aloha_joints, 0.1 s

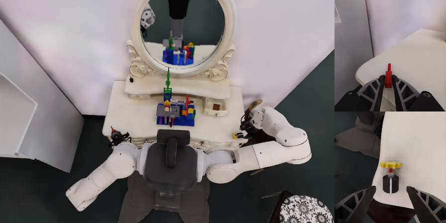R joints 70 -27 -112 -98 20 -19 42, 294 -459 67, 1 14 -99, 97 24 5, 55. L joints -43 44 102 -123 -44 -17 64, 272 387 13, 74 54 -40, 60 -80 2, 11. Camera -199 12 1242, 47 2 -88, 6 -100 1
[-0.758, 0.770, 1.778, -2.153, -0.768, -0.300, 1.113, 0.14, 1.223, -0.474, -1.963, -1.702, 0.355, -0.334, 0.728, 0.67]

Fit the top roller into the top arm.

[-0.758, 0.770, 1.778, -2.153, -0.768, -0.300, 1.113, 0.00, 1.185, -0.451, -1.933, -1.699, 0.334, -0.302, 0.711, 0.67]
